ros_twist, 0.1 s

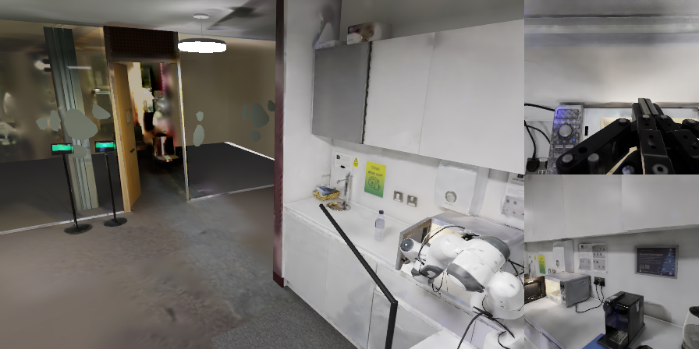R 430 -209 104, 1 -76 -65, 100 1 -1, 0. Camera -409 1308 1060, 84 -47 -27, -49 -87 0

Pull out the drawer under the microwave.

twist: {linear: {x: -0.049, y: 0.007, z: -0.074}, angular: {x: -0.08, y: 0.03, z: -0.03}}
gripper: {position: 0.000}
